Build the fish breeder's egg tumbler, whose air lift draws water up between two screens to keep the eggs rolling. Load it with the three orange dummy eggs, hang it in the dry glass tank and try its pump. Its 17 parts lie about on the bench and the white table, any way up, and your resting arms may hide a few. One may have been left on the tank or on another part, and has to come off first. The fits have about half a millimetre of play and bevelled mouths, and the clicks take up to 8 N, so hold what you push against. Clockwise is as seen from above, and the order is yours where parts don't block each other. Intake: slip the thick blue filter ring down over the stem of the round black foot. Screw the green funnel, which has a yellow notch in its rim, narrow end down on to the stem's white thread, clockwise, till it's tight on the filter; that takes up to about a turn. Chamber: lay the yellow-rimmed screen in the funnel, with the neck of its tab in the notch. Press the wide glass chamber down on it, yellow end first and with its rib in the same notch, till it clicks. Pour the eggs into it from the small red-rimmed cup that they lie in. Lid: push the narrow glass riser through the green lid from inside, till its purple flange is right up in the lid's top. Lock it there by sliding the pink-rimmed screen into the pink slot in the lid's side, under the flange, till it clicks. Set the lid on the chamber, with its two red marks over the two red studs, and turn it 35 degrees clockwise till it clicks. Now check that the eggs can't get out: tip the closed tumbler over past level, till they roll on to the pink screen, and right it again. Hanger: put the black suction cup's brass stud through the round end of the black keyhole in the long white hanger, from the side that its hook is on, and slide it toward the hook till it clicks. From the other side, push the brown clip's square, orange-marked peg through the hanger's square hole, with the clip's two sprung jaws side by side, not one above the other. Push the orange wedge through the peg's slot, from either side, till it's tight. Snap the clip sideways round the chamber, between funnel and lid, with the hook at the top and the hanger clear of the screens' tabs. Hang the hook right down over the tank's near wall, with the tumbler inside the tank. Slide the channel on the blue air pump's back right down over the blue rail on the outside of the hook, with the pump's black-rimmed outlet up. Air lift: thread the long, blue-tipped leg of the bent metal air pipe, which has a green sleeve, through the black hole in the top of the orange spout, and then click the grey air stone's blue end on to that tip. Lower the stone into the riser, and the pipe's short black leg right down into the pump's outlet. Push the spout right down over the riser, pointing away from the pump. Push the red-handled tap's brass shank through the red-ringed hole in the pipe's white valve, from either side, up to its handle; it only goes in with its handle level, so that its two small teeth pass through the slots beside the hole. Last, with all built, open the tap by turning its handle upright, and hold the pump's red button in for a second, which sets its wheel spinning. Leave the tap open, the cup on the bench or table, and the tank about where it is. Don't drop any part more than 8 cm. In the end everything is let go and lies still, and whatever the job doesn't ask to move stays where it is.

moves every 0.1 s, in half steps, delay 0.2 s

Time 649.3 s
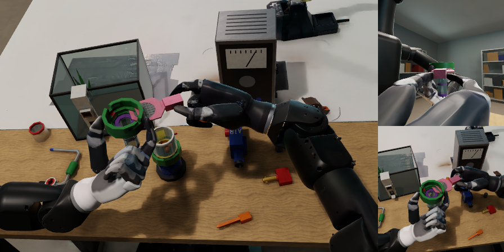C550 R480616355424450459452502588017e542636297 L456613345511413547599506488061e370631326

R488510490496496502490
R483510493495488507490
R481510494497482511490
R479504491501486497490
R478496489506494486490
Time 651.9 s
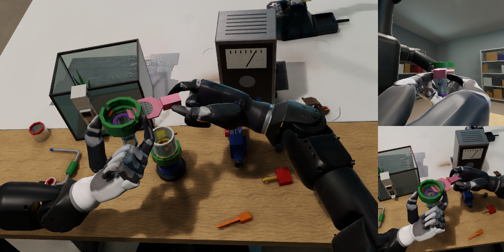C550 R480616356424449460452502588017e542634298 L455613345510412547599506488061e369631326

R491504496502486495490
R494504497502490495490
R494502492503498494490
R494502489504504491490
R490504489500500496490
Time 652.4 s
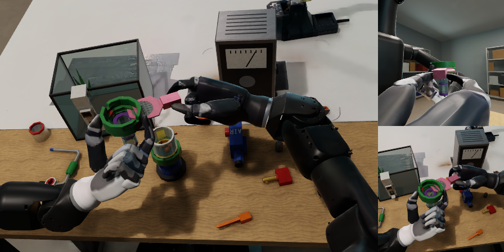C550 R479615356425451456448502585017e541632300 L456613345510412547599506489061e370631326

R486508491497494504490 L502504499
R483510493495486507490 L502504499
R480510492496482509490e469494523 L502504499
R478502489503488496490
R477494487509494482490
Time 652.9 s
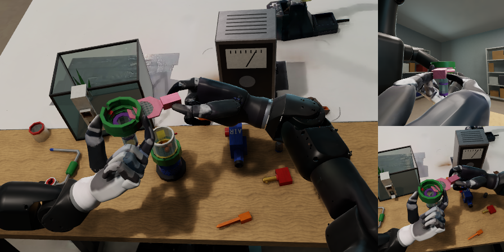C550 R479617357428447455446503584017e541632300 L456613346511412547599506489061e370631326

R478496484508498485490
R478502484504498491490 L504502498
R477510483500496500490 L505504497
R476512484497494504490 L505504497
R476510484497494504490 L505506497
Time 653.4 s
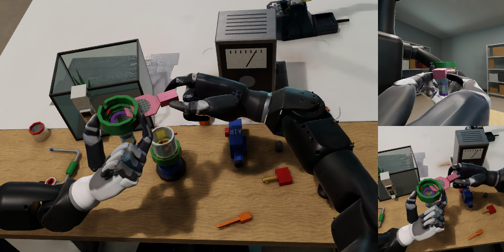C550 R479614356424453455448503585017e543630301 L455612346509412547599504489061e369631326

R476508484498492501490 L506504499
R476506485500492500490 L508504498
R476506485502492499490 L506504499
R478506484502492499490 L506504499
R477506483502492499490 L508502498
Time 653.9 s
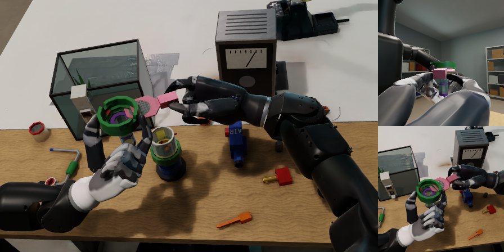C550 R479615356425451456448503585017e542631300 L455613346509412547599504489061e369631326

R477506483501492497490 L508502498
R478506484501492497490 L507502496
R478506484502494499490 L507502496
R477506483502494499490 L506504499
R478506484502492499490 L506504499
R478506484501492497490 L508504498
R478506484501492497490 L508502498
R478506484501492497490 L506502499
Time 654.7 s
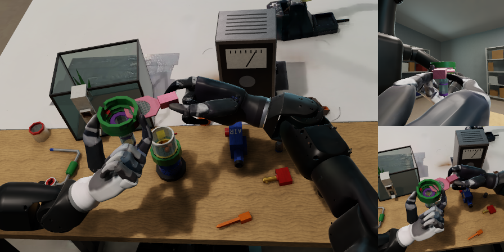C550 R479615356425450456448503585017e542631301 L455613346509412547599504489061e369631326

R478506484501492497490 L506502499
R479506486501492497490 L504502498
R482504487503490496490 L500500500500500500490
R485504490503490496490
R489504492502488495490
R492504493502488495490
R495502496503490494490
R496502493503498492490
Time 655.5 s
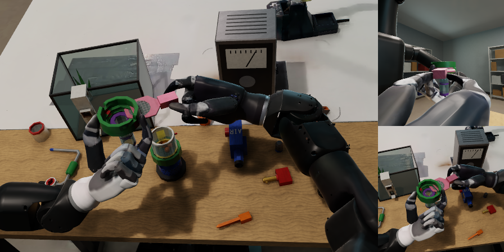C550 R478615357426451454445503584017e541630302 L455613346509412547599504489061e369631326

R494500489503506492490
R492504489501502497490
R488510490497494504490e496498505 L502504499
R485508492497486508490e478494518 L502504499
R481508494497482506490
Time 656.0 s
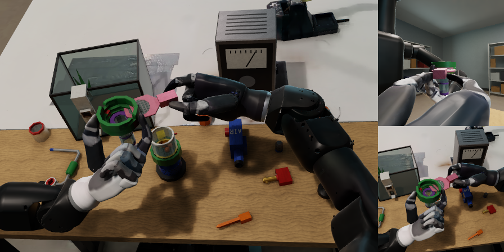C550 R479615356425452454446503584017e542629302 L455613345509412547599504489061e369631326

R477500492502488495490
R478494489508496485490
R479496486508498485490
R480502483504498491490 L504502498
R477508483500496500490 L506504499
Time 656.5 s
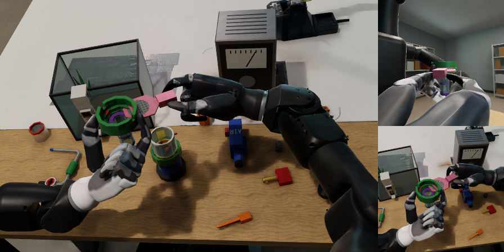C550 R478614357426454451444504583017e541627304 L454612346508412547599503489061e369631325

R477510483498494505490 L506504499
R476508485497494504490 L506504499
R476508485500492500490 L506504499
R478506484502492499490 L506504499
R478506484502492499490 L506504499
